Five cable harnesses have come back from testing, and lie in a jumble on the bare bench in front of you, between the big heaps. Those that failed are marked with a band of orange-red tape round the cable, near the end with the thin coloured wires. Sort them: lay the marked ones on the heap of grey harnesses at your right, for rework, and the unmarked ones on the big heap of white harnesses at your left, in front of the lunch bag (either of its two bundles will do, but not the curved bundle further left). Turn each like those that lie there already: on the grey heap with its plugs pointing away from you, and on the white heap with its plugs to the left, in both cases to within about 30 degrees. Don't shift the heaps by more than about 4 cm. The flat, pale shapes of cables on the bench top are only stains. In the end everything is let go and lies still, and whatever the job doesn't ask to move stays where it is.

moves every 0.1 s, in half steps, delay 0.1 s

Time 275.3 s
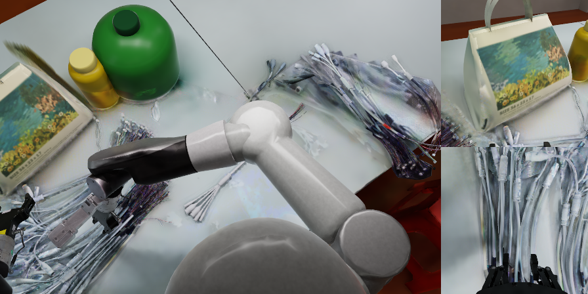C570 R420750290467591475427492568032e517669320 L366731301473558577594500533069e429714191

R551498550508500491500
R551498555510500492500e534490526
R552498553508500491500e535492524
R548496551505502491500
R549496554507502493500
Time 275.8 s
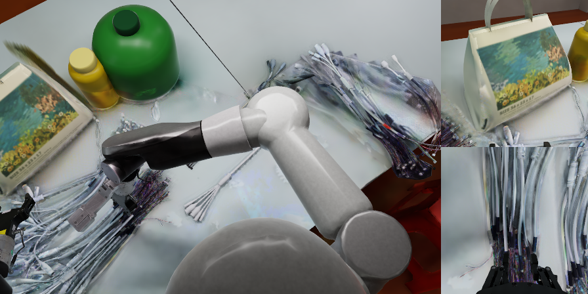C570 R433750303475595481426494567032e525665326 L366731301473558577594500533069e429714191

R551498555510500492500
R552498556510500492500
R551496555507500493500
R551496555507500493500
R551498555507500493500
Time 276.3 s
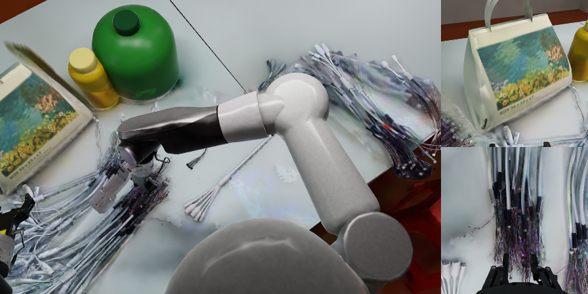C570 R446750316482598487425495566032e533660331 L366731301473558577594500533069e429714191

R550498552507500493500
R549498554509502494500
R550496552509500494500e538496511
R552496553507500493500e538498511
R549500549504502493500
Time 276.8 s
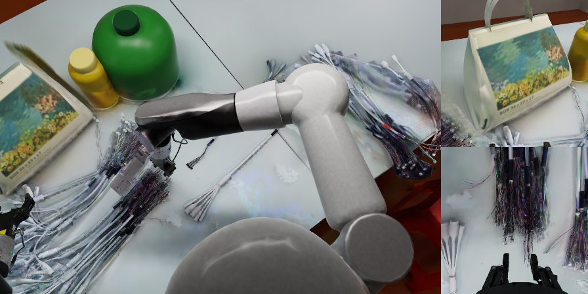C570 R459749330489599495425495566032e541656334 L366731301473558577594500533069e429714191

R550500552506500494500
R550498552506500494500
R552498553506500494500
R551498555508500495500
R549498554506502494500
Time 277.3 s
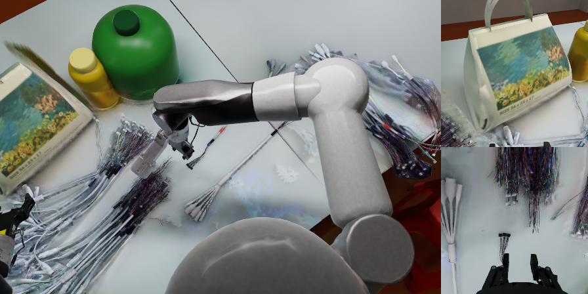C570 R472749343494600499424496565032e549654336 L366731301473558577594500533069e429714191

R550498552506502494500
R551498555508500495500
R552498553506500494500
R550500552506500494500
R550500557506502494500
